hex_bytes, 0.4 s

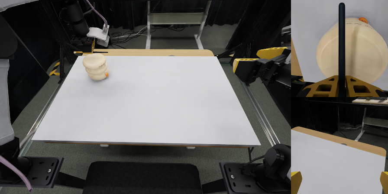R 302 240 327, -42 21 88, 90 1 43, 94. L -244 332 515, 0 99 11, -3 11 -99, 6. Camera 463, -1 79 61, 100 1 0

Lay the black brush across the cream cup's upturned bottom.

8008008008008008000007FD80480180B80F805FFF
